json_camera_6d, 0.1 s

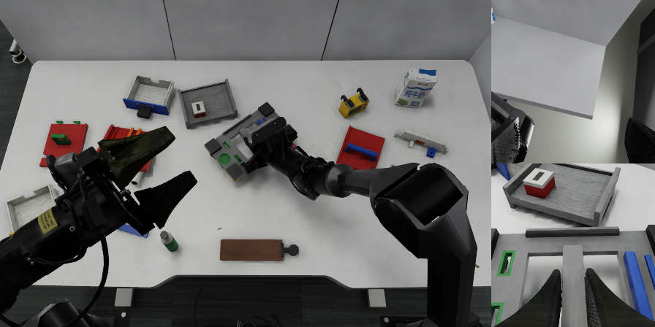R 15 -57 896, -54 -39 74, 78 -56 27, 16. L -83 -3 441, 80 -55 22, -19 -59 -79, 75. Camera 840, 0 -43 -90
{"right": {"position": [0.015, -0.057, 0.896], "rotation": [-0.315, -0.726, -0.611, 0.780, -0.565, 0.269], "gripper": 0.016}, "left": {"position": [-0.083, -0.003, 0.441], "rotation": [-0.566, -0.589, 0.577, -0.186, -0.590, -0.786], "gripper": 0.075}}

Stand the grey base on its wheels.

{"right": {"position": [0.015, -0.057, 0.896], "rotation": [-0.314, -0.728, -0.609, 0.782, -0.563, 0.269], "gripper": 0.000}, "left": {"position": [-0.083, -0.003, 0.442], "rotation": [-0.566, -0.590, 0.575, -0.186, -0.589, -0.787], "gripper": 0.075}}
